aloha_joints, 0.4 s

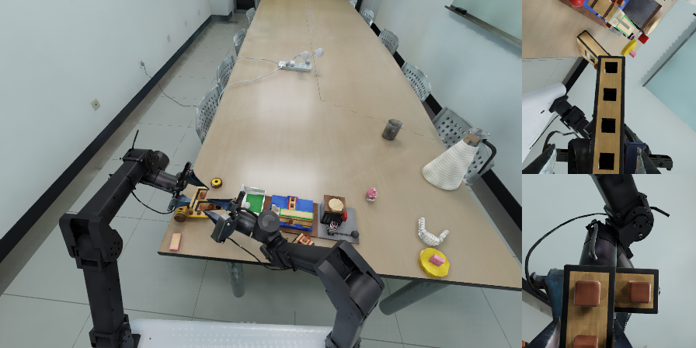R joints 42 102 50 66 -27 -46, 318 81 255, 34 92 21, 54 -37 75, 31. L joints -4 120 116 -88 64 -30, 381 119 221, -9 -90 -42, 52 -41 75, 51. Camera -64 -69 820, 67 0 -74, 2 -100 2
[-0.077, 2.093, 2.018, -1.543, 1.126, -0.517, 0.58, 0.727, 1.777, 0.878, 1.146, -0.475, -0.795, 0.36]

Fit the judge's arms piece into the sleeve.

[-0.134, 2.046, 1.912, -1.366, 1.154, -0.661, 0.59, 0.727, 1.777, 0.877, 1.149, -0.475, -0.797, 0.00]
